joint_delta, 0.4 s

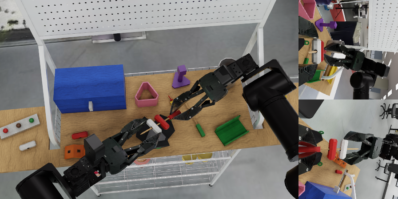R joints -58 -24 54 -46 -28 -22 94, 503 -55 235, -33 82 -47, 87 46 19, 11. L joints -33 63 -63 -122 62 2 -1, 460 19 256, 54 -82 -18, -82 -57 11, 49. Camera 146 60 1100, 43 -5 -90, -11 -99 0

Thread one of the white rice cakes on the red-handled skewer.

R500500500500500500500489 L493475496516494510503492
